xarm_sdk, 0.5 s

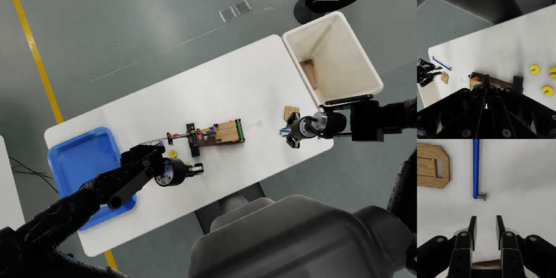R 250 -292 82, 7 8 -99, -92 38 -3, 26. L 224 88 237, -19 -48 -86, 10 86 -50, 0. Camera 235 51 926, 11 -4 -99, -33 -94 0
right.set_servo_cartesian([250.5, -291.9, 82.2, -178.0, 5.8, -112.4])
right.set_gripper_position(251)
left.set_servo_cartesian([223.5, 87.5, 237.4, -149.7, -6.4, 169.5])
left.set_gripper_position(0)

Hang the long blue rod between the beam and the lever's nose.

right.set_servo_cartesian([229.2, -352.3, 67.7, -175.5, -8.9, -115.6])
right.set_gripper_position(260)
left.set_servo_cartesian([223.5, 87.5, 237.4, -149.8, -6.4, 169.5])
